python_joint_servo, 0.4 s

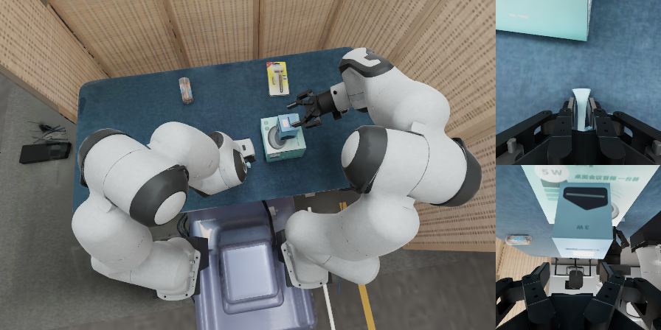R joints -36 12 15 -128 50 101 -9, 467 -234 215, -6 86 -51, -100 -8 -3, 65. L joints -17 19 -26 -149 -54 179 47, 349 -39 33, 6 -27 -96, -98 -19 0, 17. Camera 20 -35 1074, 30 -2 -95, -8 -100 -1
right.servo_j([-0.627, 0.212, 0.261, -2.232, 0.867, 1.762, -0.156])
right.gripper.move(0.065)
left.servo_j([-0.299, 0.339, -0.456, -2.595, -0.947, 3.117, 0.818])
left.gripper.move(0.017)

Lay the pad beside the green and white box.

right.servo_j([-0.536, -0.014, 0.314, -2.404, 0.802, 2.003, 0.017])
right.gripper.move(0.034)
left.servo_j([-0.233, 0.179, -0.458, -2.632, -1.068, 2.951, 0.724])
left.gripper.move(0.000)
